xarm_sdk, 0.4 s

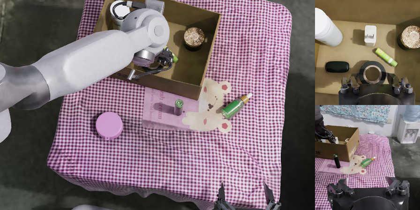R 305 -190 157, 81 15 -56, 18 -98 -1, 88. L 593 71 30, 21 0 -98, 1 -100 1, 63. Camera 125 -39 1172, 30 6 -95, 20 -98 0
right.set_servo_cartesian([304.8, -190.4, 156.5, -179.0, -55.8, 9.5])
right.set_gripper_position(850)
left.set_servo_cartesian([593.5, 70.8, 29.7, 179.6, -11.9, 0.6])
left.set_gripper_position(611)

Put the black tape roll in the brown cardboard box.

left.set_servo_cartesian([596.0, 75.2, 16.7, 180.3, -12.2, 0.3])
left.set_gripper_position(497)
